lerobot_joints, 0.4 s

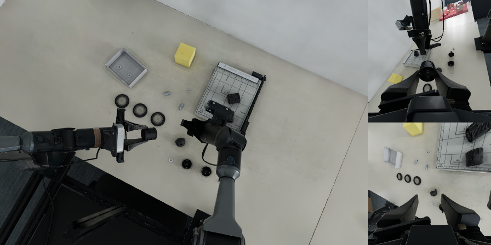R joints 16 90 -62 30 55 -5, 296 -123 158, 10 44 -89, 11 -90 -42, 51. L joints -54 69 -27 5 -10 25, 202 19 200, 52 -72 -47, -84 -33 -42, 35. Camera 130 -156 1101, 17 8 -98, 43 -90 0
{"right_j1.pos": 16.2, "right_j2.pos": 89.7, "right_j3.pos": -61.7, "right_j4.pos": 30.3, "right_j5.pos": 55.3, "right_j6.pos": -4.9, "right_grip.pos": 51, "left_j1.pos": -54.3, "left_j2.pos": 68.6, "left_j3.pos": -26.7, "left_j4.pos": 4.5, "left_j5.pos": -9.9, "left_j6.pos": 24.6, "left_grip.pos": 36}

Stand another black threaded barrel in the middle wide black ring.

{"right_j1.pos": 14.5, "right_j2.pos": 96.7, "right_j3.pos": -66.9, "right_j4.pos": 16.6, "right_j5.pos": 51.5, "right_j6.pos": -5.0, "right_grip.pos": 52, "left_j1.pos": -52.7, "left_j2.pos": 74.3, "left_j3.pos": -32.5, "left_j4.pos": 6.4, "left_j5.pos": -0.6, "left_j6.pos": 34.7, "left_grip.pos": 24}
